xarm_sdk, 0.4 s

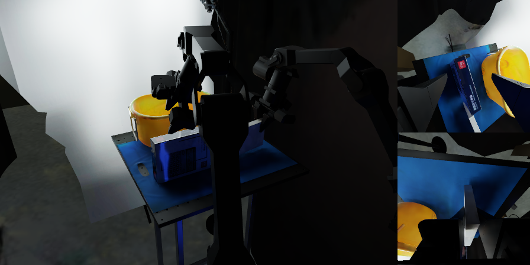R 460 -147 90, 5 34 -94, -99 -9 -9, 13. L 443 169 201, 40 27 -88, 90 -29 32, 86. Camera -239 433 556, 78 -40 -48, -46 -89 0
right.set_servo_cartesian([460.2, -147.0, 90.4, -174.8, 19.4, -83.1])
right.set_gripper_position(127)
left.set_servo_cartesian([443.4, 169.3, 201.5, 160.0, -21.1, 79.4])
left.set_gripper_position(846)

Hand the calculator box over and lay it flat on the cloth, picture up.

right.set_servo_cartesian([468.7, -148.9, 113.1, -169.5, 16.1, -78.8])
right.set_gripper_position(0)
left.set_servo_cartesian([453.0, 158.7, 189.9, 160.3, -18.6, 86.7])
